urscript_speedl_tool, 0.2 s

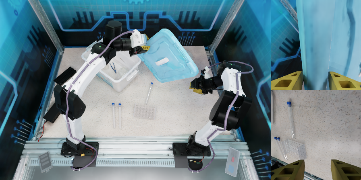R 326 802 471, -57 80 18, 78 59 -18, 30. L 56 568 588, 92 24 32, 17 48 -86, 29. Camera 953, 0 87 50, 100 0 0

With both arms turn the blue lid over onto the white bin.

speedl(in_tool([0.021, 0.055, -0.013, -0.65, 0.20, -0.09]), a=5) # right
rq_move(172) # right
speedl(in_tool([-0.019, -0.034, -0.060, 0.18, -0.16, -0.64]), a=5) # left
rq_move(221) # left
